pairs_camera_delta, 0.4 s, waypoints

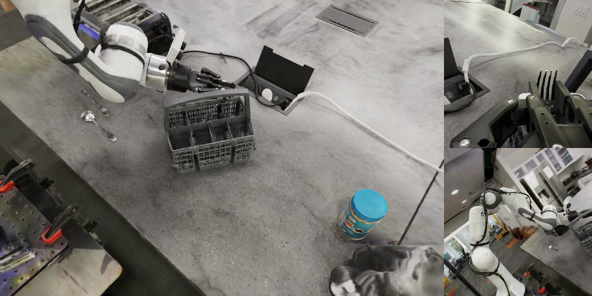R 23 -157 857, 97 20 13, -3 63 -77, 24. Camera 750, 0 -60 -80

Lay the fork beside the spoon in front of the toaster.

position x=-10 y=-75 z=-89 rotation rx=-2.0 ry=+2.1 rz=-1.5 grip=-24
